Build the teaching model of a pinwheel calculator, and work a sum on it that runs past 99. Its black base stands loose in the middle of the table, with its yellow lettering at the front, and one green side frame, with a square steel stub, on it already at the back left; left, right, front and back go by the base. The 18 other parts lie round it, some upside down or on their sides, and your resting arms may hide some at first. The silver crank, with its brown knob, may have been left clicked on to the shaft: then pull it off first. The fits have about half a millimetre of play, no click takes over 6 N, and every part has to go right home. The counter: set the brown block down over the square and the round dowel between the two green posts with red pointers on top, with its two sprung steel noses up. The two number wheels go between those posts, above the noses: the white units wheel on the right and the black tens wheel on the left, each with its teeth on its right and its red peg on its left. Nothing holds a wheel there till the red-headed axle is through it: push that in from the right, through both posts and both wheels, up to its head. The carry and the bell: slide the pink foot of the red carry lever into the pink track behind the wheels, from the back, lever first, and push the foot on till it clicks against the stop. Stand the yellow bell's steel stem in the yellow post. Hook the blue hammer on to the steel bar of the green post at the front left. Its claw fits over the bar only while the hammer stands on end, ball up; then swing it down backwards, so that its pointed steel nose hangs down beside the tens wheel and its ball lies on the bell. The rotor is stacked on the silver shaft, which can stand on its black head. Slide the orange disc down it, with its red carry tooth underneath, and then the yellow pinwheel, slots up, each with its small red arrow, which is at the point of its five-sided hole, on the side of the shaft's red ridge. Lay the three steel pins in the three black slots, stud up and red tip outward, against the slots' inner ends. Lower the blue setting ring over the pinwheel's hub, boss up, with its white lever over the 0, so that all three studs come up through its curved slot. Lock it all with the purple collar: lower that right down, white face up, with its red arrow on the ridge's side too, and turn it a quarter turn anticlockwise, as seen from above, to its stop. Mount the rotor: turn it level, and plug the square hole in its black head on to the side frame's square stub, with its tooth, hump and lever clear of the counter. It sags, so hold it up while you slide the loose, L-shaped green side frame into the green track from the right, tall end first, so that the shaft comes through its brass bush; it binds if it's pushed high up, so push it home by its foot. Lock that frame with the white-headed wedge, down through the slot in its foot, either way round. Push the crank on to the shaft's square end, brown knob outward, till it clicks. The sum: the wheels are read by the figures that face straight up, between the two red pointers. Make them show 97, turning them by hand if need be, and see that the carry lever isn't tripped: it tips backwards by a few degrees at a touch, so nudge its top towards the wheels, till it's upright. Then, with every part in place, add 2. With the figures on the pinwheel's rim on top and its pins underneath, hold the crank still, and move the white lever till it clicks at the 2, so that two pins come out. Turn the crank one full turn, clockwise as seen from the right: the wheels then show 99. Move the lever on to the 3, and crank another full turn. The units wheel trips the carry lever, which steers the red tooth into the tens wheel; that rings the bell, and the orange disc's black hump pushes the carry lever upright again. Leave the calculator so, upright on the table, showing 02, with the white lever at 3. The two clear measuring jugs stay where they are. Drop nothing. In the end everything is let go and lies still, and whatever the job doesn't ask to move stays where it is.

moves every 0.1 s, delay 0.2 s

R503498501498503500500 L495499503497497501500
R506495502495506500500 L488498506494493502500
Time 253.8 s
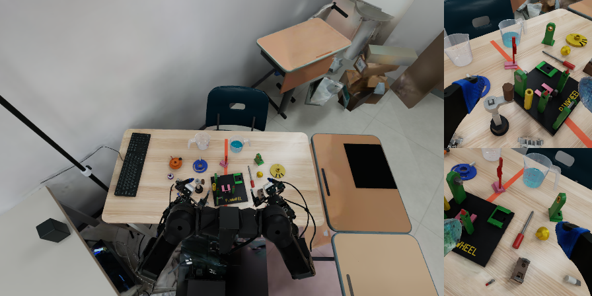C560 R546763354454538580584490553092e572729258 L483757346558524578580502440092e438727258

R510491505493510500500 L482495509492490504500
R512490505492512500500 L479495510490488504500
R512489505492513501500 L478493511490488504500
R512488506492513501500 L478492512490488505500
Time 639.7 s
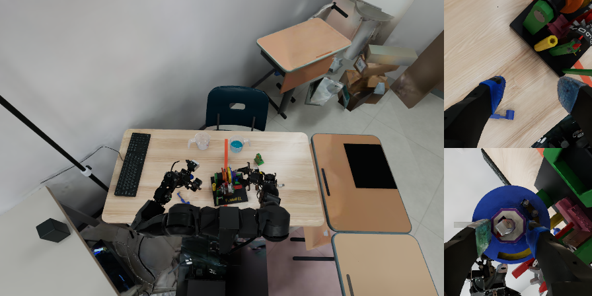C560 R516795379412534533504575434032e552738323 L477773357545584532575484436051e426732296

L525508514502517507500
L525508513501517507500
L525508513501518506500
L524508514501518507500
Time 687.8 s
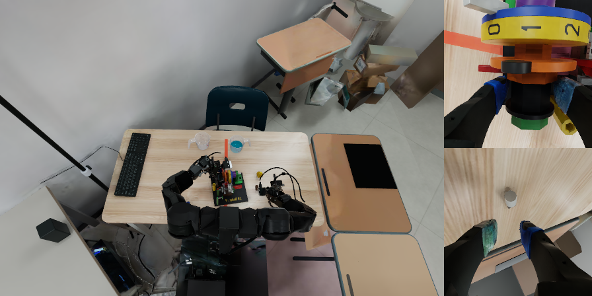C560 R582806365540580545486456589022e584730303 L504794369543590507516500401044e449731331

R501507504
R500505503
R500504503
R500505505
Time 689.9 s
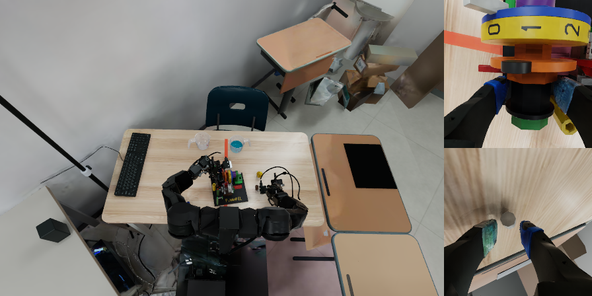C560 R585814369540580544489456589022e578734307 L504794369543590507516500401044e449731331

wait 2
R499501500
R499502500
R499502500
R499502500
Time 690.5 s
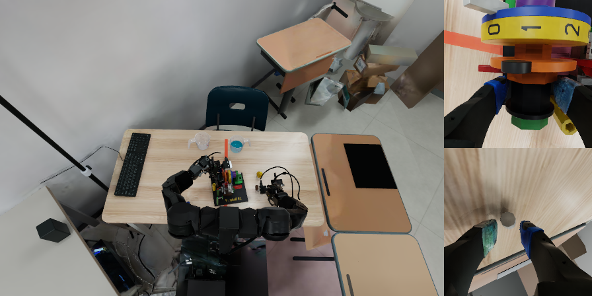C560 R585814369541580545489456589022e578734308 L504794369543590507516500401044e449731331

R499503500
R500500500
R500500500500500500500
hold
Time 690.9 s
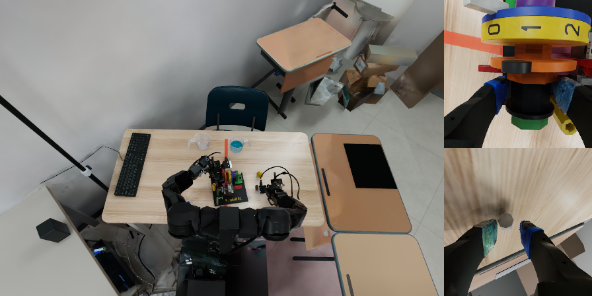C560 R585814370541579545488455589022e578734308 L504794369543590507516500401044e449731331

hold
R500501499500500500478
R500500499500500500478
R500500499500500500485
R501500499500500500485
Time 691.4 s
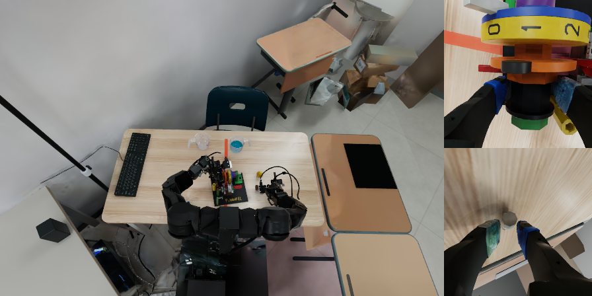C560 R585814370541579545488455589016e578734308 L504794369543590507516500401044e449731331

R501500500500500500485
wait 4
R500486500
R500472500
R495462502500501504490
R487460503499500509490
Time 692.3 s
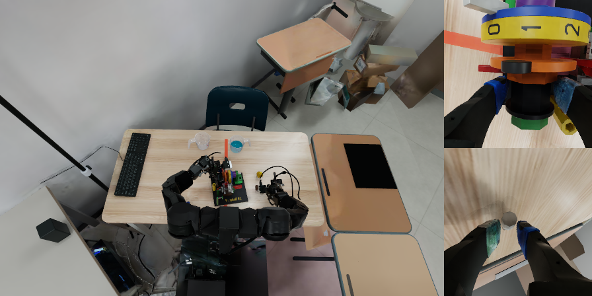C560 R585811370540580545488455589015e580733307 L504794369543590507516500401044e449731331

R478474504499499514490
R475488505499500517490
R473496504498500519490
R474496505498500518490
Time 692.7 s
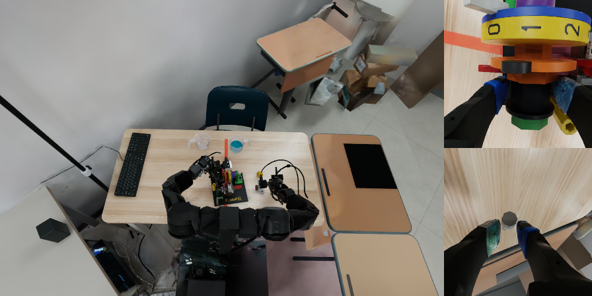C560 R578800371528586543496456590015e586727305 L504794369543590507516500401044e449731331

R475497505498501518490
R475498505498501518490
R475498505498500518490e501495508
R474499505498500519490e500496509
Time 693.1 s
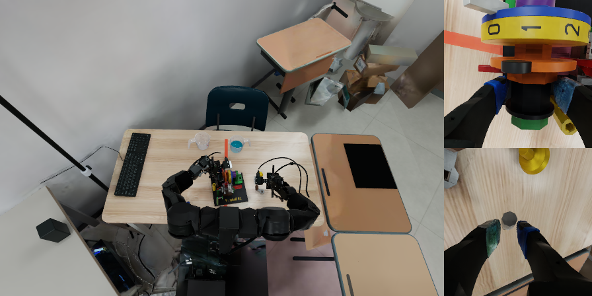C560 R566799372503591541508459591015e586726305 L504794369543590507516500401044e449731331

R475499505498501518490
R477500504497501517490
R472500504497500519490
R474499505498501519490
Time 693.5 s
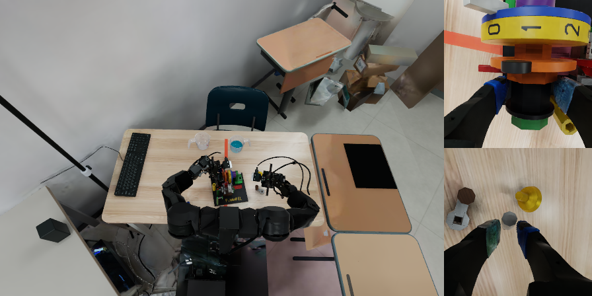C560 R555799373478590538518466592015e586726307 L504794369543590507516500401044e449731331

R475499505498501518490
R474499505497501518490e492502512
R473499505497501519490e491502514
R476501505498500517490
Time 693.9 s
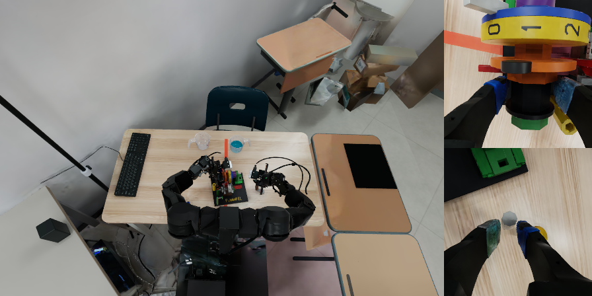C560 R543798374454581535527475593015e583728310 L504794369543590507516500401044e449731331

R487502503498500510490
R489503503498500507490
R487503504499501507490
R485505502498500507490
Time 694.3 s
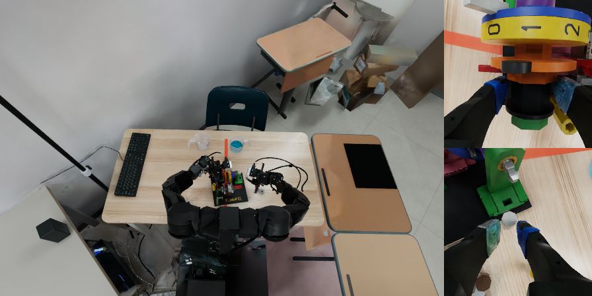C560 R535798376438571534532483593015e579730314 L504794369543590507516500401044e449731331

R489504501498500506490
R494504503
R494503504
R493502504
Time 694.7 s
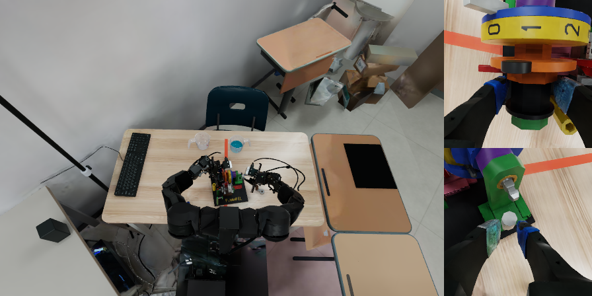C560 R530799377432565533534488593015e575732316 L504794369543590507516500401044e449731331

R493502504
R494503504
R496502503
R498501501
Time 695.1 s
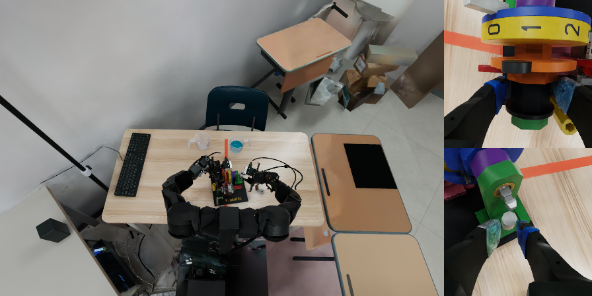C560 R528800379432565533534488593015e572733318 L504794369543590507516500401044e449731331

hold
hold
hold
R499501500
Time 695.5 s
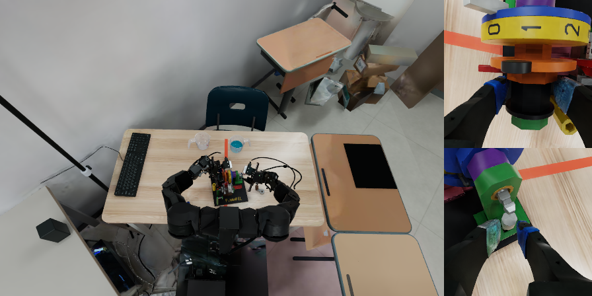C560 R527801379432565533534488593015e571733319 L504794369543590507516500401044e449731331

R499502500
R500503500
R500503500
R500503501
R500503501
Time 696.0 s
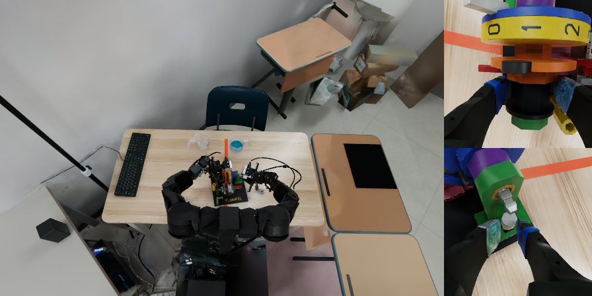C560 R527801379431565533533489594015e570734319 L504794369543590507516500401044e449731331

R500503501
R500504500
R500504500
R500503500
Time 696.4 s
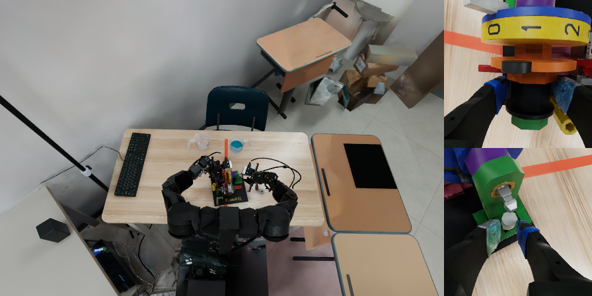C560 R527803379431565532534489594015e569734320 L504794369543590507516500401044e449731331

R499503500
R499504500
R499505500
R500500500
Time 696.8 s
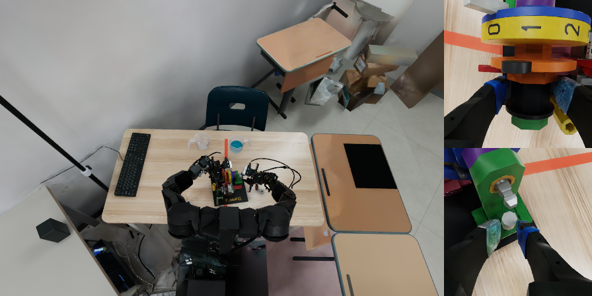C560 R527804379431565533534489593015e568734320 L504794369543590507516500401044e449731331

R500500500
hold
hold
hold
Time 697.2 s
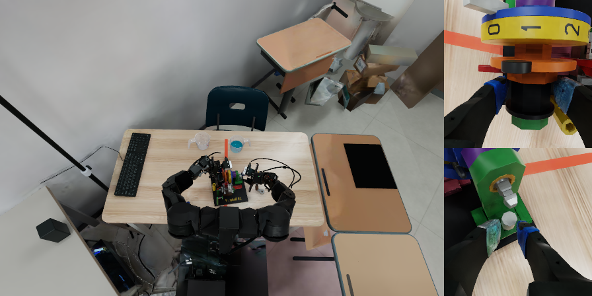C560 R527804379431565532533488594015e567734321 L504794369543590507516500401044e449731331

R501502500
R501504499
R500505499
R500505500
R500500500500500500490
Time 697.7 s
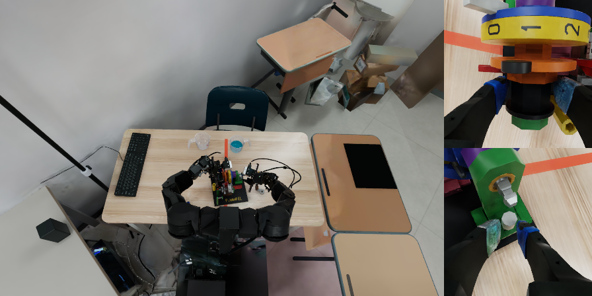C560 R527804379431564533534489593015e567734321 L504794369543590507516500401044e449731331

hold
hold
hold
hold
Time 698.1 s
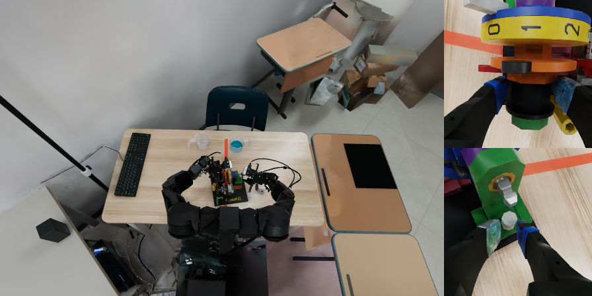C560 R527804379430564532533489594015e567734321 L504794369543590507516500401044e449731331

R500500499
R501500498
R500500497
R500500497
R500501498
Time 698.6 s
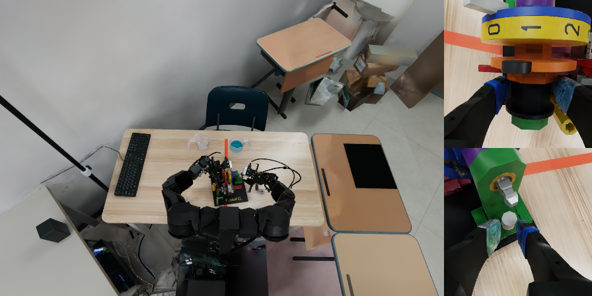C560 R527804379431564533534488593015e567734321 L504794369543590507516500401044e449731331

R500502499
R501503499
R501504499
R500504499
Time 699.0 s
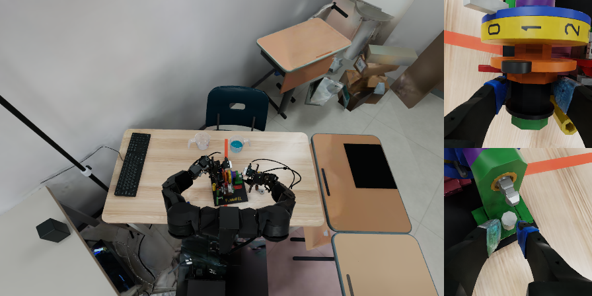C560 R527804379430563533534488593015e567735320 L504794369543590507516500401044e449731331

R500505499
R500500500500500500490
hold
hold
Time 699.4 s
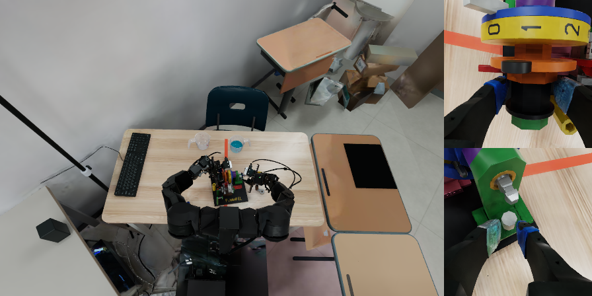C560 R527804379429562534535489593015e566735321 L504794369543590507516500401044e449731331

hold
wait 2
R501500500
hold
hold
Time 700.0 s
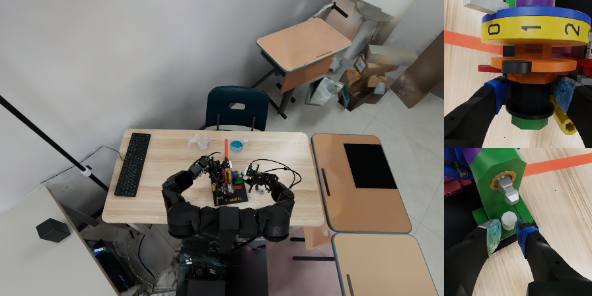C560 R527804379429562534535489593015e566735321 L504794369543590507516500401044e449731331

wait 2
R500500500500500501514
R500500500500500501512
R500499500500500500509
R498498501
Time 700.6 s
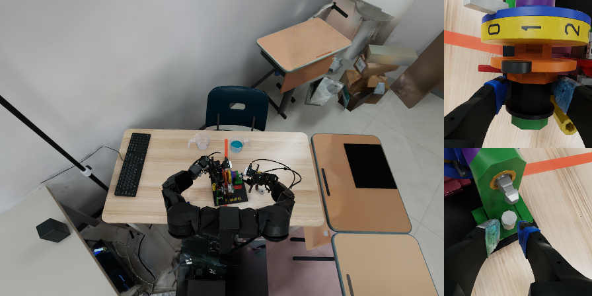C560 R528805379430563534535489593021e567735321 L504794369543590507516500401044e449731331

R498498501
hold
hold
hold
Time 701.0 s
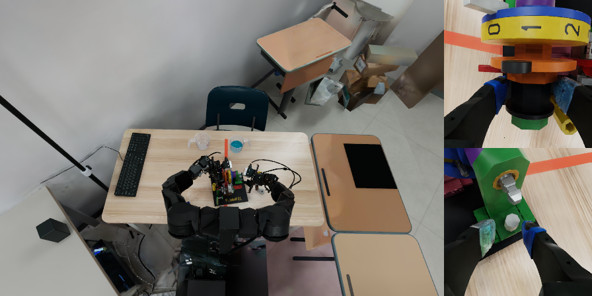C560 R527805379430563533534489593026e567735320 L504794369543590507516500401044e449731331

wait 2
R510491496500500500518
R521483492500500500518
R526483487499507499510
R521487483498512498500
R513492481498514499500
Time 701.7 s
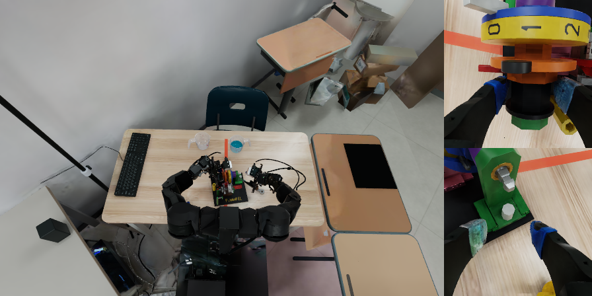C560 R533800377431563535537489592043e574733316 L504794369543590507516500401044e449731331

R512496484498516499500
R513499482498517498500
R515500482498518498500
R515499483497518498500
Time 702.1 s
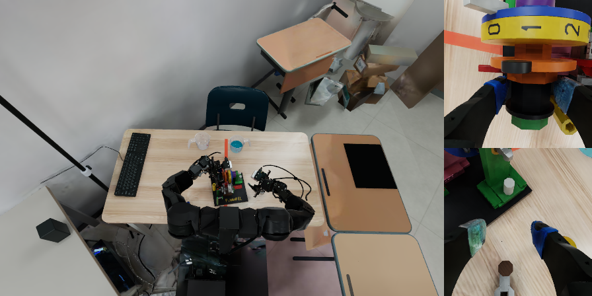C560 R540798371442566548557491582043e584730304 L504794369543590507516500401044e449731331

R515499483497518498500e511490483
R515499483497518498500
R515501480497517498500
R513501480496517498500
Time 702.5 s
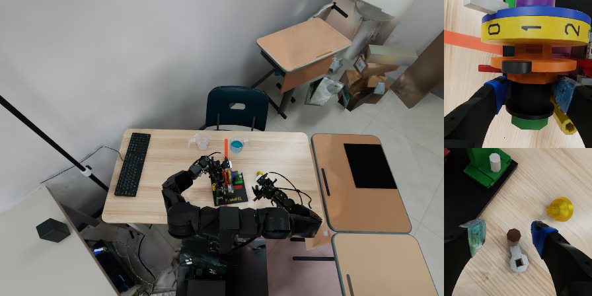C560 R548798366459569560577491563043e588727295 L504794369543590507516500401044e449731331

R516500483497518497500
R515500483497518498500
R515502482497517498500
R509501489498510499500
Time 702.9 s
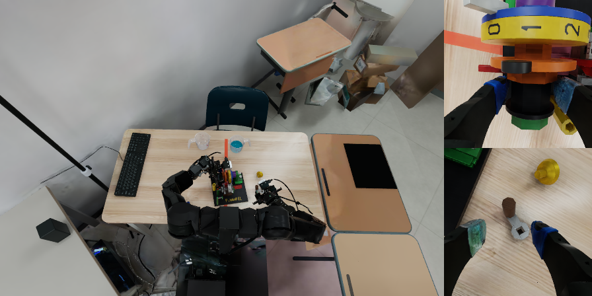C560 R554798359478572565590490542043e590725290 L504794369543590507516500401044e449731331

R504506494498505500500
R505510496499504499500
R505513495499505499500
R503511495499504499500
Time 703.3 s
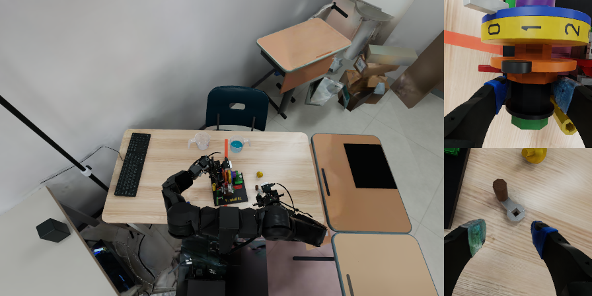C560 R557799355486574566595490531043e590725287 L504794369543590507516500401044e449731331

R502509496
R502509497499502500500
R502510495499503500500
R501509495
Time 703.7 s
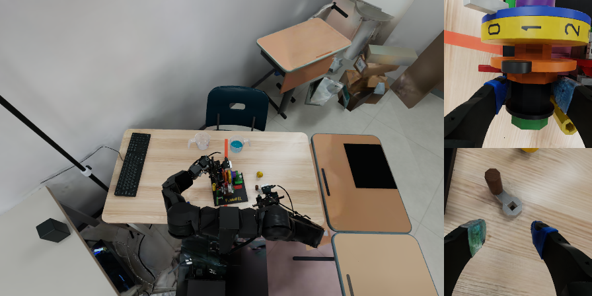C560 R559803354491574566596489525043e588727287 L504794369543590507516500401044e449731331

R501507496499502500500
R501504497
R500502498
R500502498
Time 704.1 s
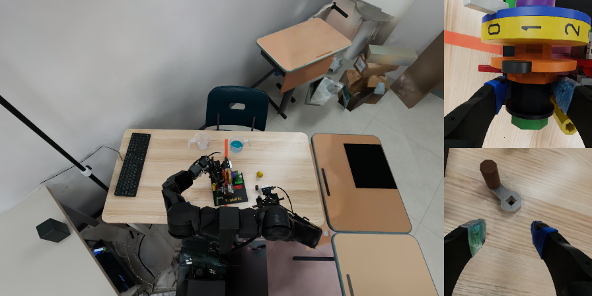C560 R560805354493574566597489523043e587729286 L504794369543590507516500401044e449731331

R500502498
R500502498
R500501498
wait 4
R500502502
R500505504
R499506506500499500500
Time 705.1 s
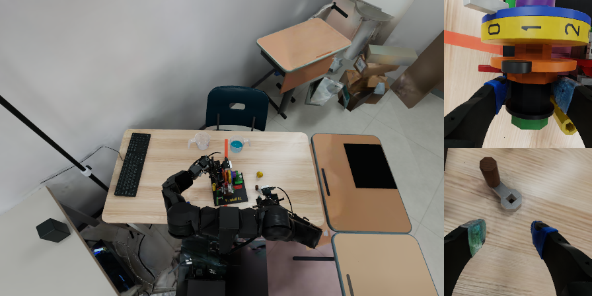C560 R560806353493575566597489523043e587729286 L504794369543590507516500401044e449731331

R499505507
R500504507
R500504506500498500500
R499504506
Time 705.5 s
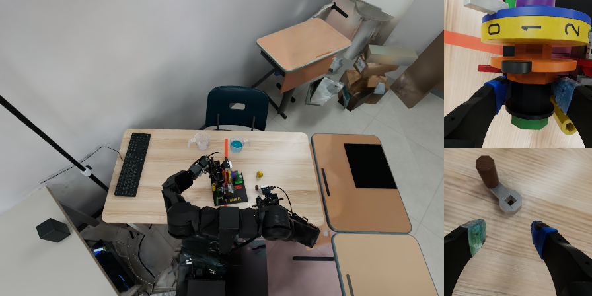C560 R560808355493575566597489522043e585731287 L504794369543590507516500401044e449731331

R499504507
R498505507
R499505507
R499505507
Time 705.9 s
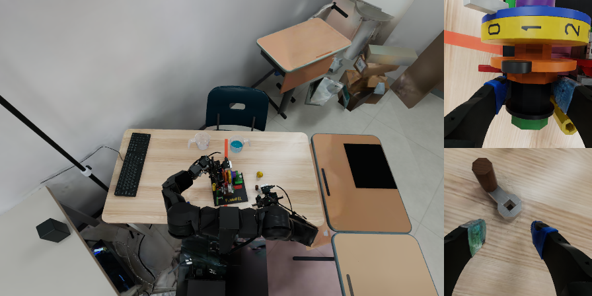C560 R560810356493575565597489523043e584732289 L504794369543590507516500401044e449731331

R499503506
R499504506
R499504507
R499504507
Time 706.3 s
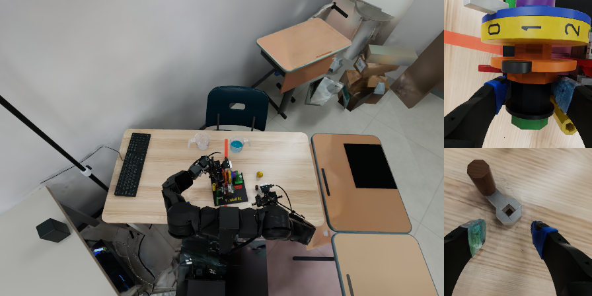C560 R560812358493576565597489523043e582734290 L504794369543590507516500401044e449731331

R499503507
R499502504
R499500502
hold
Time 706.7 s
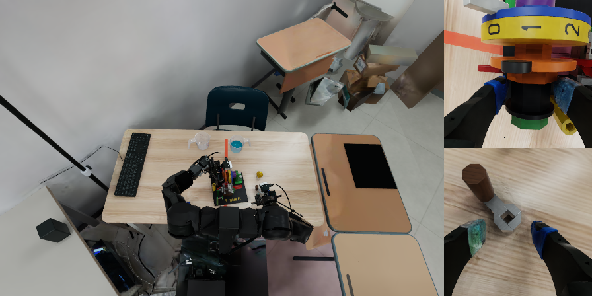C560 R560814360493575565597489523043e581735291 L504794369543590507516500401044e449731331

hold
R499500501500499500460
R499500501500499500460
R499500501500499500471
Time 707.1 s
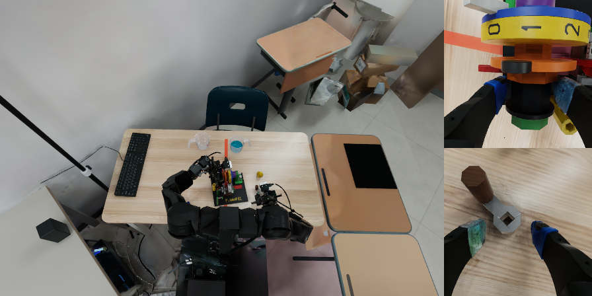C560 R560814360493575566597489523036e581735292 L504794369543590507516500401044e449731331

R500500501500499500475
R500500501500500500475
R500500501500500500475
hold
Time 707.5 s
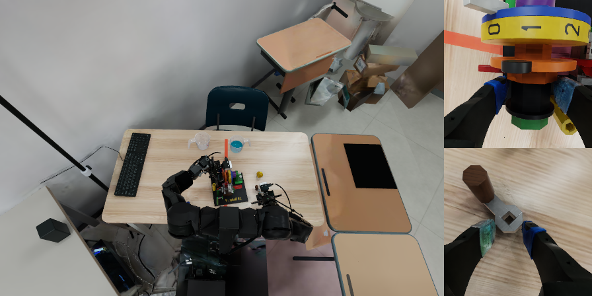C560 R559814360492575565596489524026e581735292 L504794369543590507516500401044e449731331

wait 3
R499488501499501501490
R498477502498502503490
R496477506496506509490
R494485508494509513490
R492490508493509514490
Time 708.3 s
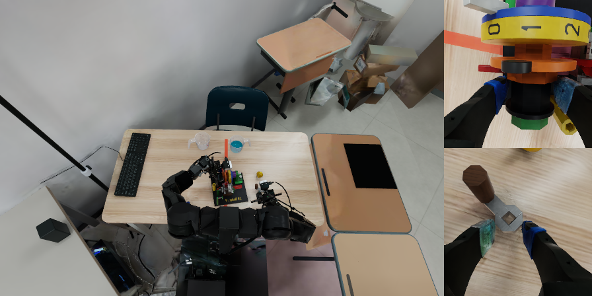C560 R558810361490577563597494522026e583733292 L504794369543590507516500401044e449731331

R493490511493509514490
R493491511492509514490
R493492511492509515490
R492493510493509515490
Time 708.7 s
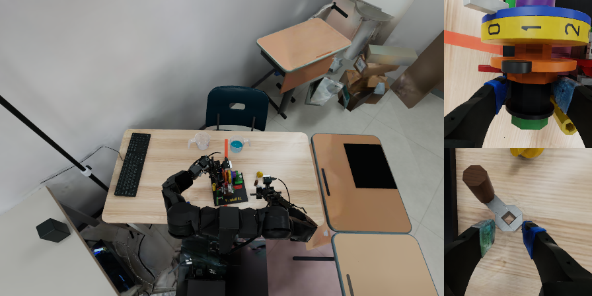C560 R556806363483582555598515509026e584732293 L504794369543590507516500401044e449731331

R493494509492509514490
R493493509492510514490
R493493511493510514490e489510502
R493494510492510515490e486513501
